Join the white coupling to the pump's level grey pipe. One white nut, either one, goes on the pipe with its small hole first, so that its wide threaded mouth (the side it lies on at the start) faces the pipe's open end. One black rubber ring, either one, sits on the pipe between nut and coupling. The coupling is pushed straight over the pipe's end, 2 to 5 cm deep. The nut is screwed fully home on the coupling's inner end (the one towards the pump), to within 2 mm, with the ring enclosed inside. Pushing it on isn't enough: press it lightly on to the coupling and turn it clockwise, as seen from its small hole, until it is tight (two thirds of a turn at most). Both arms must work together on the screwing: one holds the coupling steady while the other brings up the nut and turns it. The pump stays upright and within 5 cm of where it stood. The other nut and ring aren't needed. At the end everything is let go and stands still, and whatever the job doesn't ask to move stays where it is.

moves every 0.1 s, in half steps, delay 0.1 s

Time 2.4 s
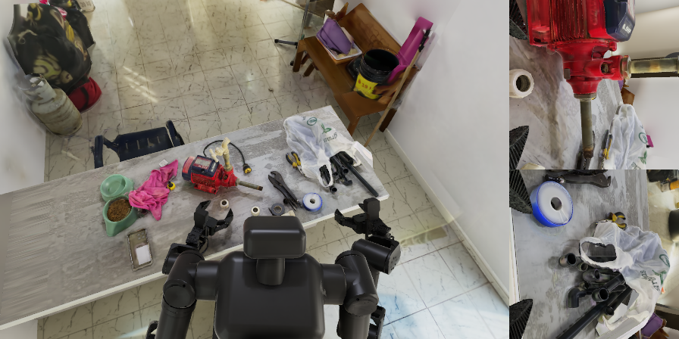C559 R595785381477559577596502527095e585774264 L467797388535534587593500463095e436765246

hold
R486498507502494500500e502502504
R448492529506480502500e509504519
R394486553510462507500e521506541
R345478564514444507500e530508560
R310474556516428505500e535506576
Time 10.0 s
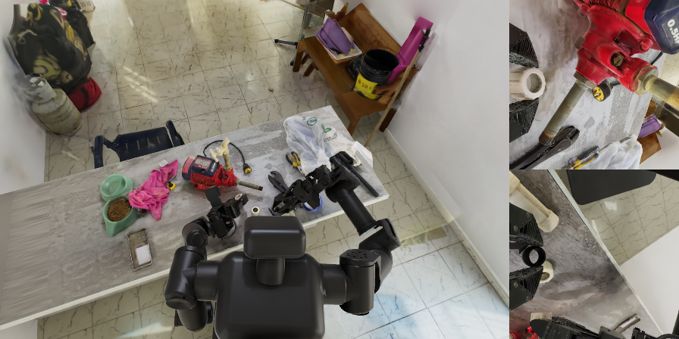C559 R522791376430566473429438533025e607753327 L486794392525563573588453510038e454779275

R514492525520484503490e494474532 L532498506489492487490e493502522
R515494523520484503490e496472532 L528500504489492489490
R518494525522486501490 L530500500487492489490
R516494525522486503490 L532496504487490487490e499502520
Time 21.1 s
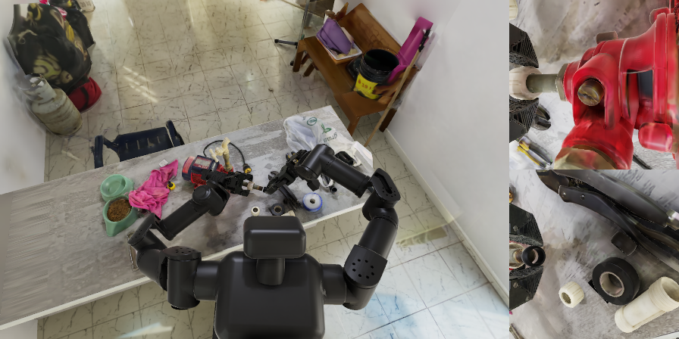C559 R511793400438578489473465410025e603722351 L498795407546583533525453585038e412754323

R494500502
R490502501
R490502501
R490500503
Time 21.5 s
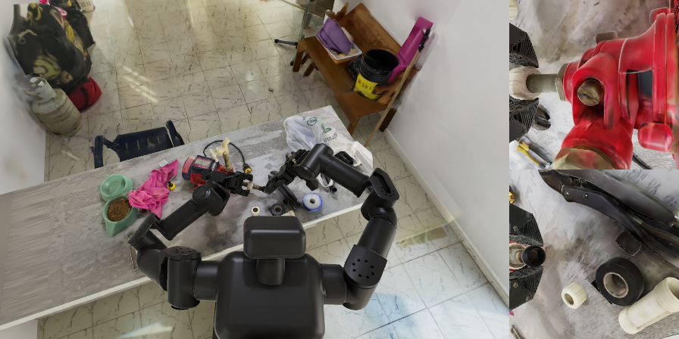C559 R510793401438578488473465410025e602722351 L498796407546583533525453585038e412754323

R490500503
R492500503
R492500503
R490500503
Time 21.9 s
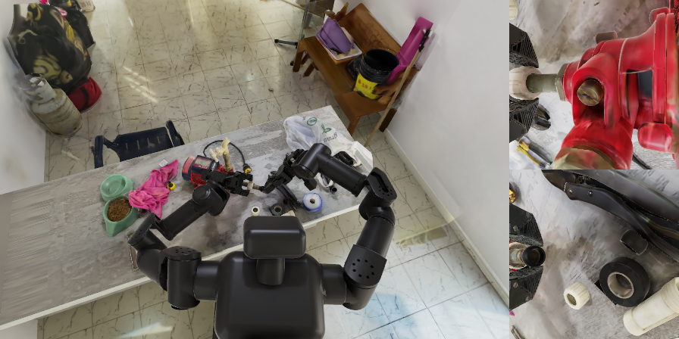C559 R508793401438578488473465410025e600722352 L498796407546583533525453585038e412754323

R492500503
R492498503
R490498505
R490500503
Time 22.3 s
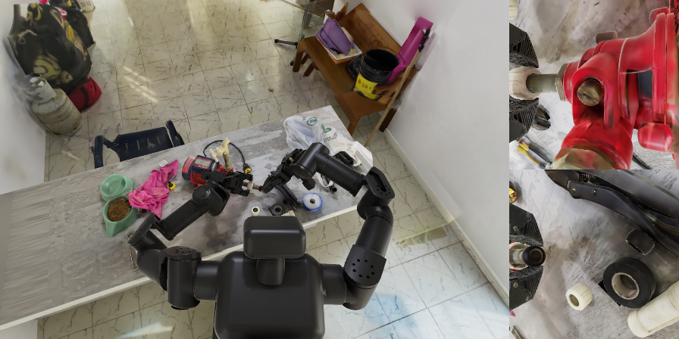C559 R507793402438578488473465410025e599722352 L498796407546583533525453585038e412754323

R492500503
R492500505
R492500503
R490498503
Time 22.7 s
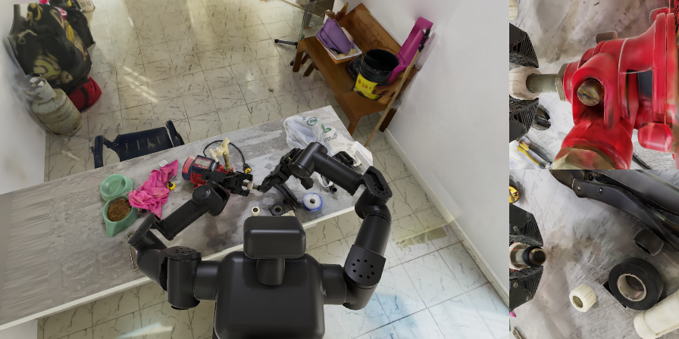C559 R505793402438578488473465410025e597722353 L498796407546583533525453585038e412754323

R490500505
R490500503
R496500502
hold
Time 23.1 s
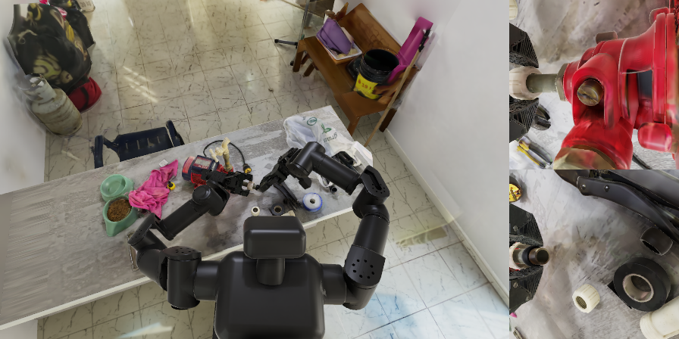C559 R503793403438578488473465410025e595722354 L498796407546583533525453585038e412754323

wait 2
R500498502500502498520
R500498502500502498520
R498498500502500500517
R500500500500500500507
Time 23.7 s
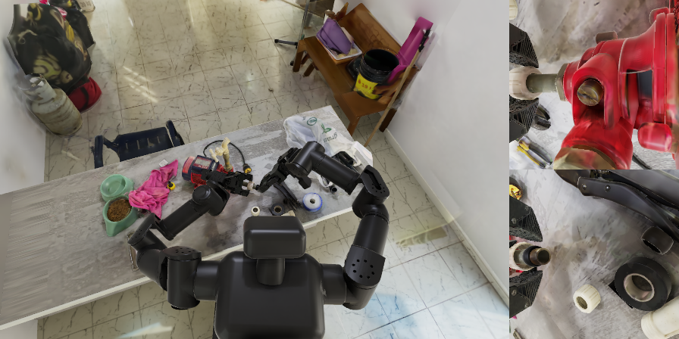C559 R503793403439578489472466410039e595722354 L498796407546583533525453585038e412754323

hold
hold
hold
hold
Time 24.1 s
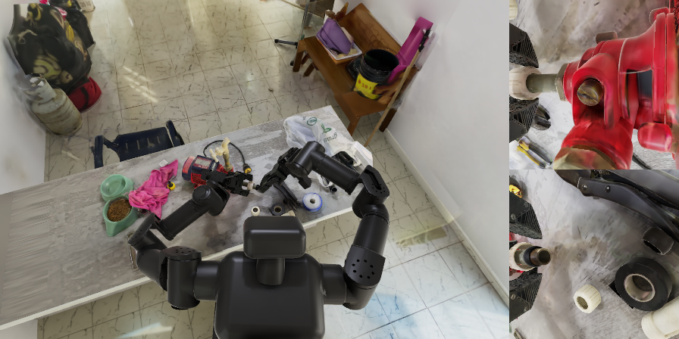C559 R503793403438578489472465410043e597721353 L498796407546583533525453585038e412754323

R534474496502498500500
R568448496502496500500
R583462491508486501500
R574488479514476501500
R550504475510482501500
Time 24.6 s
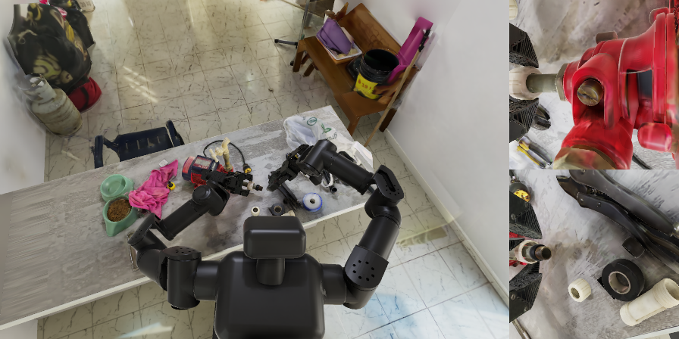C559 R516787399439578486483470406043e606717350 L498796407546583533525453585038e412754323

R544510475510482501500
R544516465514472501500
R553524459514470501500
R553524459514470501500
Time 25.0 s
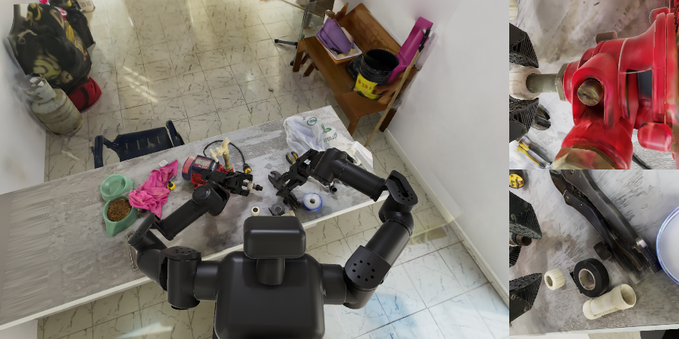C559 R524789393441579483502480402043e615716343 L498795407546583533525453585038e412754323

R555526459514470501500
R555524458514470501500
R551524459512474501500
R542520467510478501500
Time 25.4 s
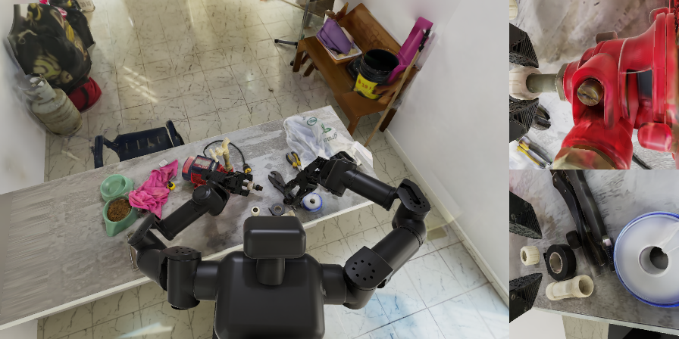C559 R534793385444580479524491403043e623717337 L498795407546583533525453585038e412754323

R534516472508482501500
R519510483504490500500
R517508487502492500500
R517506485504490500500
